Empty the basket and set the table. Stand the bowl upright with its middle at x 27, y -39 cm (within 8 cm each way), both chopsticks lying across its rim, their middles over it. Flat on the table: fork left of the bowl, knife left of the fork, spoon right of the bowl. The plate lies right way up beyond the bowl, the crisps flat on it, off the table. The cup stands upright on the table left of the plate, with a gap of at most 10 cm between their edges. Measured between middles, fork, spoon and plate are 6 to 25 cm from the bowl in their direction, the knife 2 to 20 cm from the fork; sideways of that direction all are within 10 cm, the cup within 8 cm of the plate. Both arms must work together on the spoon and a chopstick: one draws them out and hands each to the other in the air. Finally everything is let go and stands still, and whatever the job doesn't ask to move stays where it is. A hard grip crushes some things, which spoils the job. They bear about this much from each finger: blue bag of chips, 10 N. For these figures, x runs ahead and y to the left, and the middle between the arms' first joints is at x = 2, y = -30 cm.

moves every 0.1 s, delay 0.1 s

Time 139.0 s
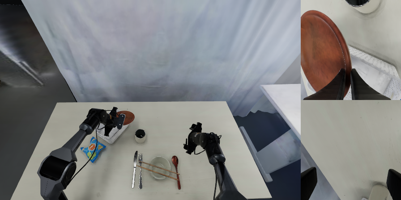C549 R557693349491586550462543418086 L457699369525590536474542413005

L529506494508515500496
L529506494506513500496
L533507493506513500496
L533508493506513500496
L537510491505512500496
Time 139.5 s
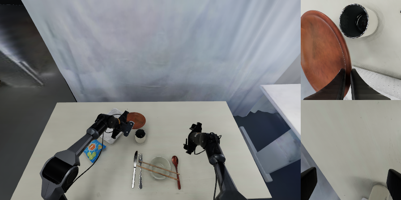C549 R557693349491586550462543418086 L471700366533586538454550426005

L538513490504510501496
L536515491503508501496
L537515491503507501496
L537513493503505501496
L535511495503504500496
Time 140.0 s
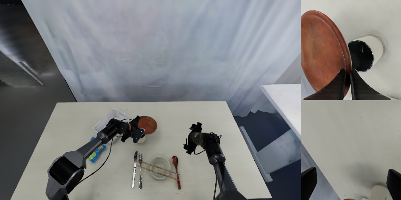C549 R557693349491586550462543418086 L487704361538585537444553436005

L537511495503504500496
L538512494503504500496
L535512495503503500496
L532519495503503500496
L530526497503503500496
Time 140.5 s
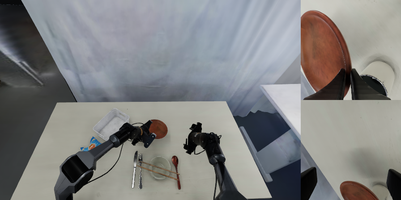C549 R557693349491586550462543418086 L502708358540584537440554441005

L523524499503502500496
L514531502
L508537504
L504532504
L500536503
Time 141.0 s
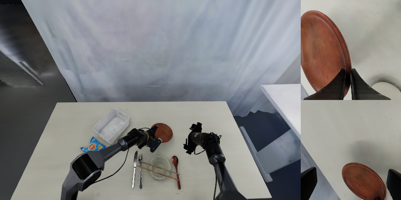C549 R557693349491586550462543418086 L510718357541583538439556444005

L500539501
L500536502
L499533501
L499527501
L500523501
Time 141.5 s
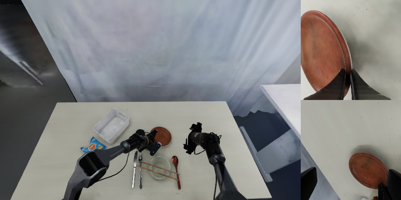C549 R557693349491586550462543418086 L509730357540583538439556444005

L500519500500501500516
L499517500500501500516
L499515499500501501511
L497517499
L493510495
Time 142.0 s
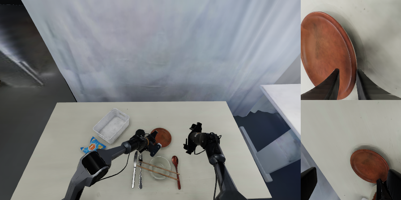C549 R557693349491586550462543418086 L510733358542582539439557445019

L490502492
L486490490
L485480489
L485468490
L484461491
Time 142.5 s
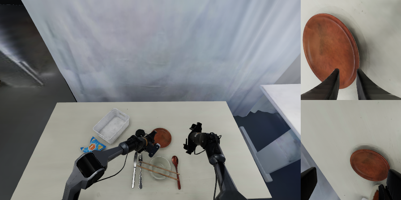C549 R557693349491586550462543418086 L508727355543582539440558445019

L485462492498500503500
L487464495
L489473499
L489482500
L490494501
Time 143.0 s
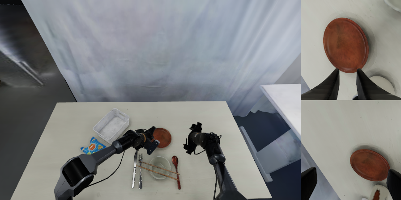C549 R557693349491586550462543418086 L506710352543582538439557445019

L492502502
L493506503
L494506503
L494506503
L494506504
L494506503
L494506503
L494506503
L494506503
L494506503
L495506503
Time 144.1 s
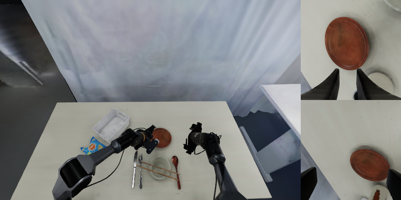C549 R557693349491586550462543418086 L505708352542582538439557445019

L496505501
L498505500
L499505500
L499505500
L499505500
L499504500
L499504500
L499504500
L499504500
L499504500
L499504500
L500504500
L499503500
L499503500
L500503500
L500503500
L500503500
L500503499
L500503499
L500502500
L500502499
L500502499
L500502500
L500502499
L492501498498495498540
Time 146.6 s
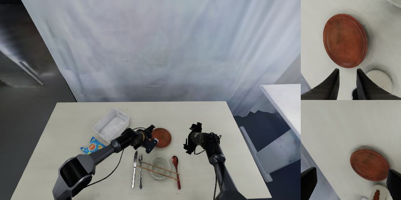C549 R557693349491586550462543418086 L504708353541583538438556444019

L484500497497490497540
L474498497495483495540
L469493497495480494540
L467491497495478493533
L467491497494478492517
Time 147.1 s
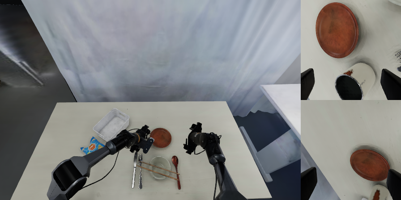C549 R557693349491586550462543418086 L496709350537584539452554430089

L467492497494477492505
L467492497494477492500
L467493496494477493500
L466493495494478493500
L465495494494478494500
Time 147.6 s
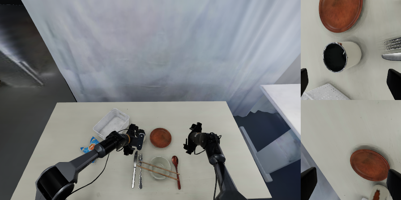C549 R557693349491586550462543418086 L483705349532584544483551415099

L464497493493478494500
L463498493493478494500
L462499493493478494500
L461500493493478494500
L460501493493478494500
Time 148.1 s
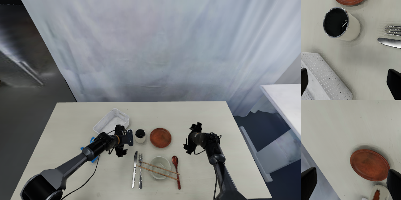C549 R557693349491586550462543418086 L468704346524586545515543411099

L459502492493478493500
L459503491493478493500
L459505491493478493500
L459507491493478493500
L472506492495485495500
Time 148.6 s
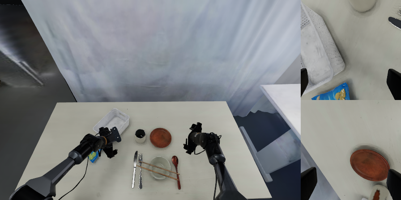C549 R557693349491586550462543418086 L451704344517588545546533418099

L473507492495486495500
L468508492495484494500
L472507493495486495500
L471508492495486495500
L467509491495484494500
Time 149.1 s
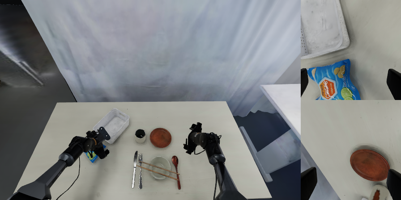C549 R557693349491586550462543418086 L438707341512590542564525428099

L471509492496486495500
L472509492496487495500
L473509493496488495500
L474509493496489496500
L484506494497493497500
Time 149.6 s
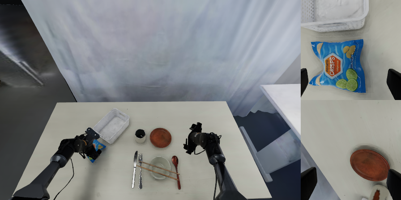C549 R557693349491586550462543418086 L425710339509591540580517443099

L490509495498495497500
L492512495498496498500
L493513496498497498500
L494512498499497498500
L496509499
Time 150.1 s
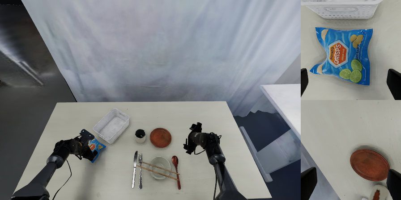C549 R557693349491586550462543418086 L420713337509592538585513449099

L499510500
L501511500
L501512500
L501511500
L501508500
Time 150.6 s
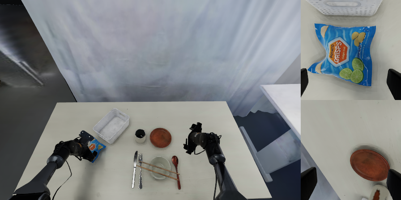C549 R557693349491586550462543418086 L419716337509592538586512450099

L501506500
L501504500
L501504499
L501504499
L501503499
L501503500
L501503500
L501503500
L501503500
L501503500
L501503499
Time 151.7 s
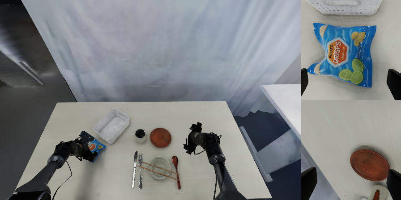C549 R557693349491586550462543418086 L419717337509592538586512450099

L501502499
hold
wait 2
L501509504498500501500
L502518507496500501500
L503527512495501501500
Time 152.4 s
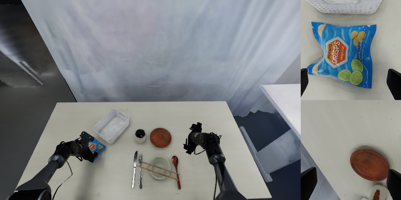C549 R557693349491586550462543418086 L419720337509593536586511450099

L504531517496501502500
L504528518
L504524517500501501500
L504518514
L505514512
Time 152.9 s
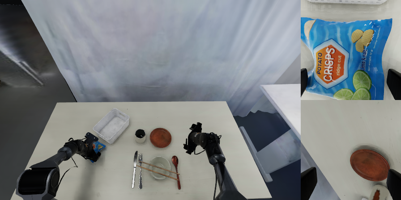C549 R557693349491586550462543418086 L419733341508595530586509450099

L504507509
L504501507
L503498505
L503497505
L503497505
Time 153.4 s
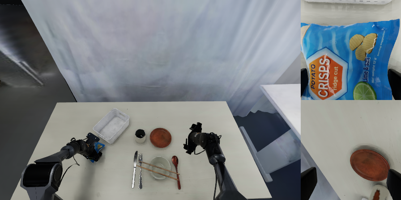C549 R557693349491586550462543418086 L420736343508595530586509450099

L503497505
L503497504
L503497504
L502497503
L502498503501501500496
L502498503
L502498503
L502498503
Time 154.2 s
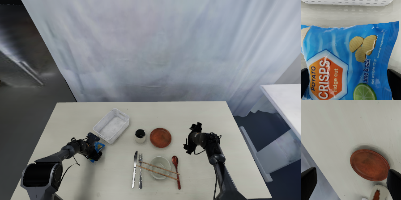C549 R557693349491586550462543418086 L420736343508595530586509449096

L502498503
L501498502
hold
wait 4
L500500500500500500495
L500500500500500500495
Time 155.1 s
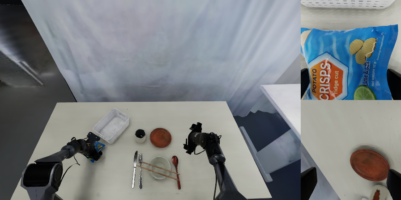C549 R557693349491586550462543418086 L420736344508595531585509449095

hold
hold
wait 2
L500500500500500500495
L500500500500500500495
hold
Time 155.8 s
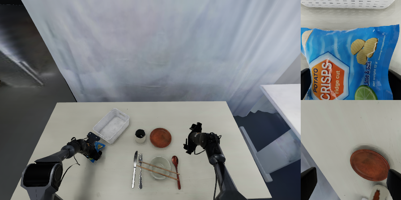C549 R557693349491586550462543418086 L420736344508595531585509449091

L500500500500500500508
hold
L500491500
L500483500
L500470500
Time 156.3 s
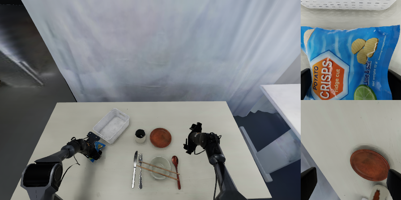C549 R557693349491586550462543418086 L420735344508595531585509449090

L500461499
L499458498
L498460497
L498469496
L498476496
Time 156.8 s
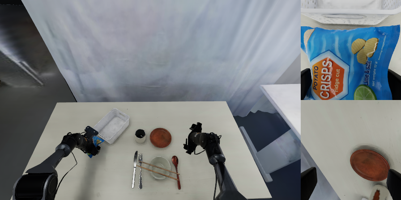C549 R557693349491586550462543418086 L421720345509594532585509448090

L497486496
L497493497
L497497498
L497497498
L497497498
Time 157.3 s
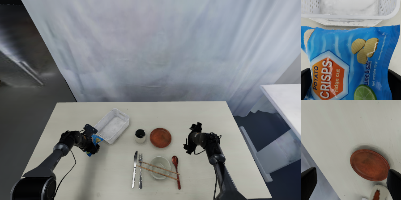C549 R557693349491586550462543418086 L421716345509595531585509448090

L497498498
L497498498
L497498498
L497498498
L497498498
L497498499
L498498499
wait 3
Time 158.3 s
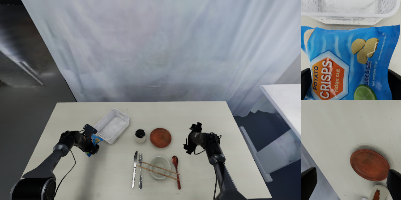C549 R557693349491586550462543418086 L421715345508595531585509448090

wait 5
L508496501500501500500
L515492502500502500500
L527486503500504499500
L535482504501505499500
L535483504501505499500
L536485504500505499500
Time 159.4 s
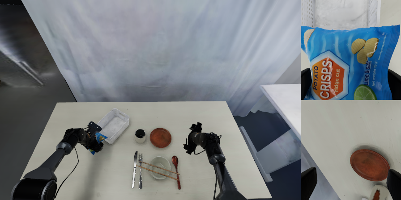C549 R557693349491586550462543418086 L429710346510594531583509445090

L538486504500506500500
L542487504500506500500
L531494503499505500500
L531499503499505500500
L535501504499506500500
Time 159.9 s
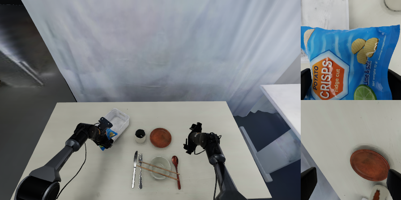C549 R557693349491586550462543418086 L443703349513594533579510439090

L542501505499507500500
L532502503499505500500
L532503503499505500500
L536504504499506500500
L543504505500507500500
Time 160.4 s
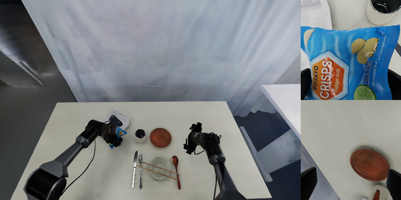C549 R557693349491586550462543418086 L457702352517593532574510433090

L533505503499505500500
L533505503499505500500
L536505504499506500500
L542505504500507500500
L532505502500506501500
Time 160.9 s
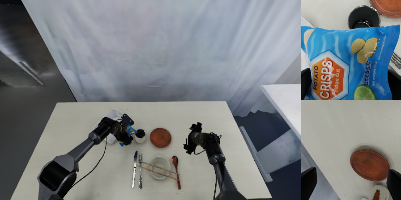C549 R557693349491586550462543418086 L472702355520593531568509427090

L532505502500505501500
L536505503500506500500
L543506504500507500500
L533506501500506500500
L533507500500505500500
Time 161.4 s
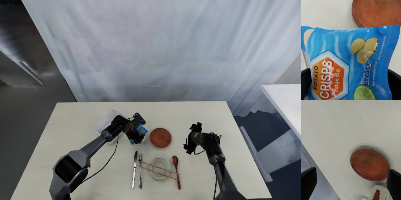C549 R557693349491586550462543418086 L487702357523592531562511422090

L536507501500505500500
L543507502501506499500
L533507500500505500500
L533507500500505500500
L536508500500506500500
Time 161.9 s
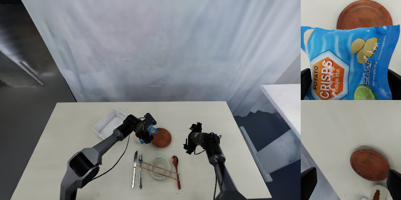C549 R557693349491586550462543418086 L501704359526592530556511418090

L542509500501507499500
L532508498501505500500
L531513499500505500500
L533518501500505500500
L531519502500504500500
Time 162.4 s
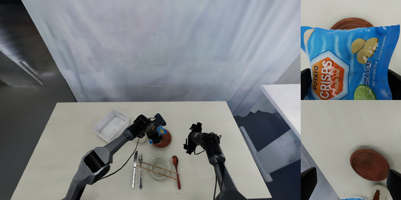C549 R557693349491586550462543418086 L515706360530591530550512414090

L526529502499504502500
L522536504499503502500
L514530503
L511533504499501502500
L511535506499501501500
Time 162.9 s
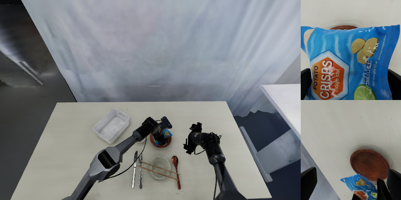C549 R557693349491586550462543418086 L523717362529592527547511413090

L511534505
L509533503
L507527502
L505524500
L504517498500501500514
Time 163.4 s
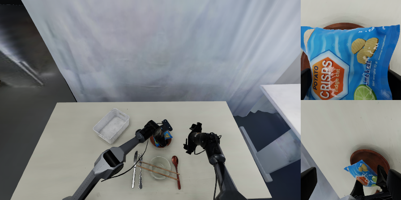C549 R557693349491586550462543418086 L525728365528592527547511413090

L503512498500501501510
L503509497500501501506
L503507497
L503506498
L503506498
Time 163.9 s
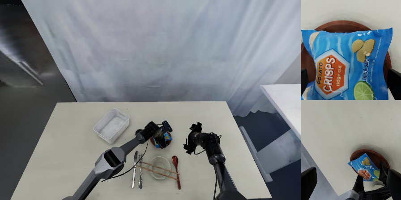C549 R557693349491586550462543418086 L525730365528592527547511412099

L501497496
L499489495
L496476492
L494464490
L490457487
L487455485
L480452479
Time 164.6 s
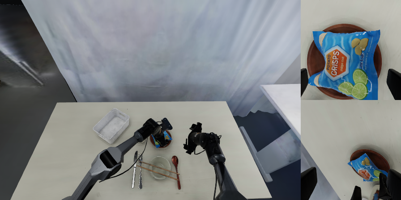C549 R557693349491586550462543418086 L523717362529592527547511412099

L474452475500500500500
L465456473
L459460474500498500500
L456474480499496500500
L455486488499494501500
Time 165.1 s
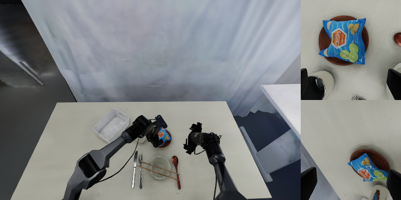C549 R557693349491586550462543418086 L511696351529592528547512413099

L456494493499493501500
L471499497499495501500
L471501499500495500500
L466502499500494500500
L459503498500492500500
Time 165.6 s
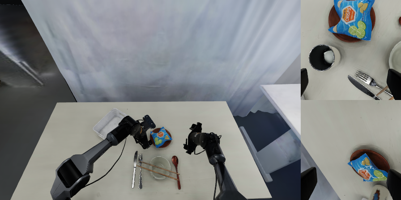C549 R557693349491586550462543418086 L496693347525593528554511416099

L470502499501494499500
L470501499501494499500
L468502499501494499500
L465502498501494500500
L474502499501496500500
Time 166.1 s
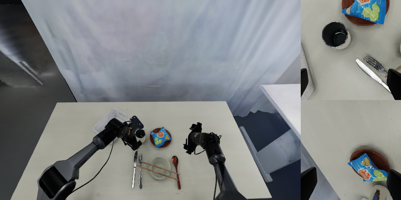C549 R557693349491586550462543418086 L481692345523592531562511422099

L479502499500497500500
L482503500500497500500
L483503500
L485503500501498500500
L488503500
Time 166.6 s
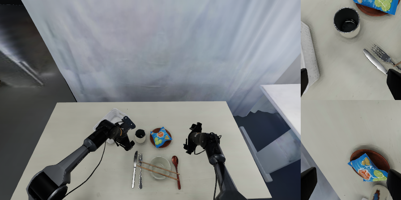C549 R557693349491586550462543418086 L473692344520593532566511426099

L492502500
L493502500501500500500
L492503500500499500500
L491503500
L491503500
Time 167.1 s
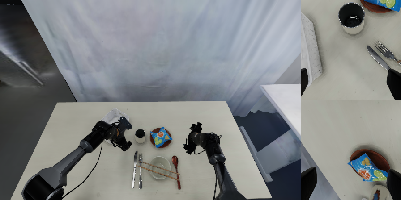C549 R557693349491586550462544418086 L469692343520592533568511428099

L494503500
L497503500
L500504500
L500504500
L500504499
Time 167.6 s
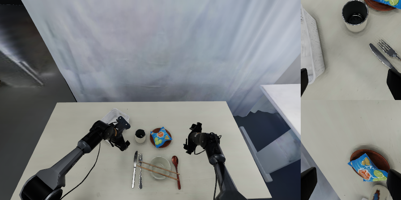C549 R557693349491586550462544418086 L467692344519592533568512428099

L501503500
L501503500
L501503500
L501503500
L501503500
L501503500
L501502500
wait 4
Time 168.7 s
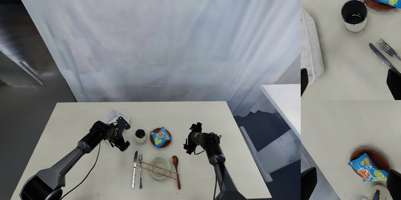C549 R557693349491586550462544418086 L467692343520592533568511428099

hold
hold
hold
hold
hold
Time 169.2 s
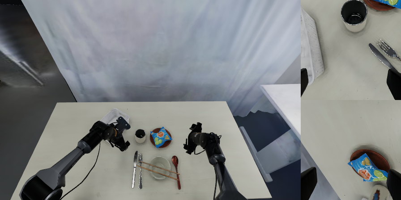C549 R557693349491586550462544418086 L467692343520592533568511427099

hold
hold
hold
hold
hold
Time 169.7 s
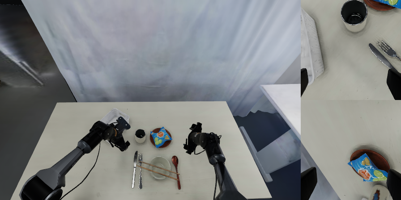C549 R557693349491586550462544418086 L467692343520592533568511427099

done
